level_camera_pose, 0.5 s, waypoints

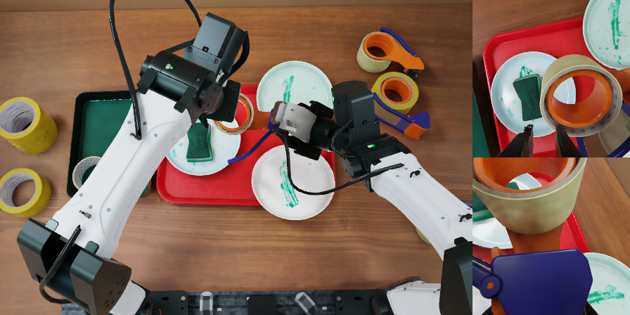R 82 739 328, -66 60 46, 31 -34 89, 40. L -54 643 334, 4 91 40, 97 5 -22, 16. Camera 890, -1 94 33, 100 2 0
R520685332434560546531466589040 L487661333504591540597505478016

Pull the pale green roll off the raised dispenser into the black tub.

R521685332435560546531466589000 L486672335502593536597507478016
